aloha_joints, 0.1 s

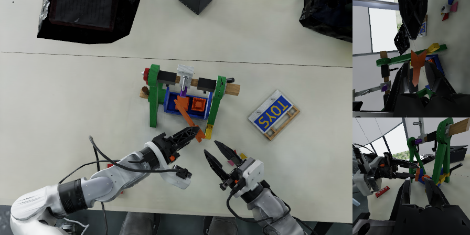R joints -4 -57 35 -28 51 -13 5, 256 -49 120, 69 73 -1, 71 -68 -20, 26. L joints -40 58 -57 -33 35 16 -15, 286 -7 112, 60 -73 -31, -20 25 -95, 27. Camera 145 19 834, 24 2 -97, 10 -100 0
[-0.699, 1.019, -0.995, -0.569, 0.603, 0.280, -0.255, 0.33, -0.062, -0.990, 0.608, -0.491, 0.893, -0.219, 0.084, 0.32]

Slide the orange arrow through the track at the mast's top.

[-0.694, 1.017, -0.992, -0.576, 0.609, 0.282, -0.252, 0.00, 0.006, -0.869, 0.637, -0.491, 0.857, -0.245, -0.011, 0.31]
